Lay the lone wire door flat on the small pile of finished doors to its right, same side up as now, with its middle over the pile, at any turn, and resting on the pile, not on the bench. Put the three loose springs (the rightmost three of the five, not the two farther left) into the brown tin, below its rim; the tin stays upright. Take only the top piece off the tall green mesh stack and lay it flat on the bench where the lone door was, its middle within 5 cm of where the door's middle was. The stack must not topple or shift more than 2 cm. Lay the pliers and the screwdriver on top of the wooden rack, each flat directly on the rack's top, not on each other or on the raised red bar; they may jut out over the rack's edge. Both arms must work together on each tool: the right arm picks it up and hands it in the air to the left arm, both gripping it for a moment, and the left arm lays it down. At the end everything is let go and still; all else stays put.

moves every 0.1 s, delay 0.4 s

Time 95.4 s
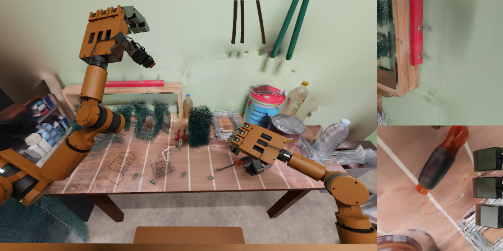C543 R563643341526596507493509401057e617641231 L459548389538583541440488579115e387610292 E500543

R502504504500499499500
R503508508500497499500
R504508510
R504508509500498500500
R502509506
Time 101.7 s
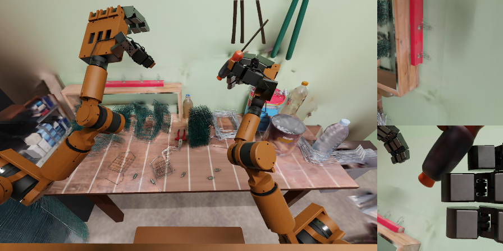C543 R537552373408482534477453415015e575632263 L459548389538583541440488579115e387610292 E500543

hold
hold
hold
hold
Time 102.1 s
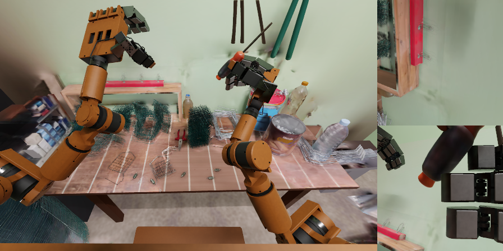C543 R537552373410476536480450416015e573630263 L459548389538583541440488579115e387610292 E500543

L519502500499505499500e507498503
L566508498495516497500e525493510
L614511487490527496500e545485516
L636508469489533496500e555479517
L625503459491531497500e551478512
L581501467494520499500e534484507
L531499485498508499500e513493502
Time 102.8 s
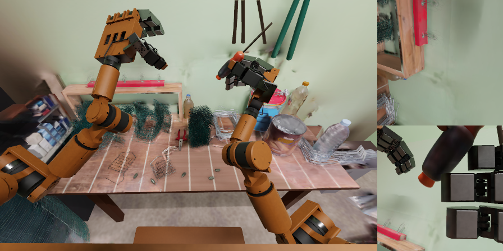C543 R537551372410476536480450416015e573630263 L478551388545584529453495588115e394608295 E500543

L505499497
hold
hold
hold
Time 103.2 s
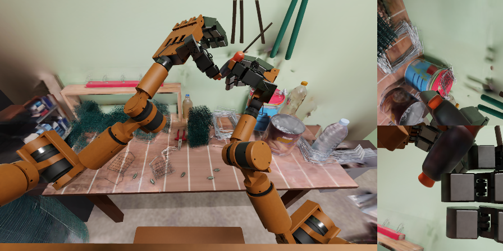C543 R537552372410476536480450416015e573630263 L522553374554584500489507599115e411601299 E500543

hold
L500501502500500500472
L501503504500500501472
L503505503500500501478
L505504500500500500474
L505503500
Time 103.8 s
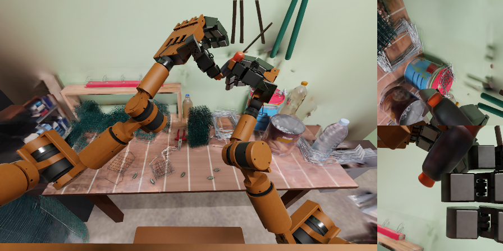C543 R537552372410476536480450416015e573630263 L522553374555584500489507599099e412601299 E500543

L505503500500500500496
L505503499
L504503499
L504502500
